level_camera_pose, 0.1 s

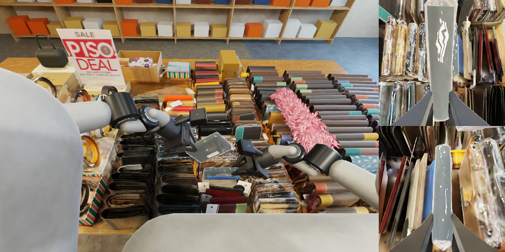R 156 549 313, -74 67 -3, -3 1 100, 17. L 19 454 337, 65 76 0, 1 -1 -100, 15. Base. Camera 626, 1 73 68, 100 -1 0
R539637328426567497497501600017 L505613334565576500501499400015 B500500500

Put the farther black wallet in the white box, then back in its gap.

R539637328426567497497501600016 L505614334565576501502499400009
